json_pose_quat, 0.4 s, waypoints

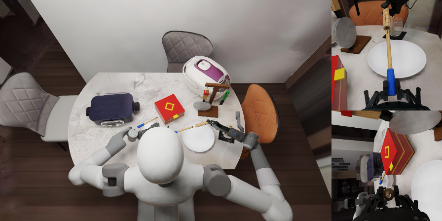R 364 -280 180, 58 77 -27, 1 -34 -94, 20. L 320 -38 101, 18 -95 -27, -98 -18 0, 14. Camera -95 -10 1202, 47 1 -88, 0 -100 -1
{"right": {"position": [0.364, -0.280, 0.180], "rotation": [0.548, -0.779, 0.172, -0.250], "gripper": 0.020}, "left": {"position": [0.320, -0.038, 0.101], "rotation": [0.386, 0.614, -0.509, 0.463], "gripper": 0.014}}

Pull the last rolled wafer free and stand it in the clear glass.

{"right": {"position": [0.359, -0.309, 0.189], "rotation": [0.483, -0.821, 0.131, -0.275], "gripper": 0.009}, "left": {"position": [0.318, -0.009, 0.101], "rotation": [0.335, 0.660, -0.502, 0.447], "gripper": 0.000}}
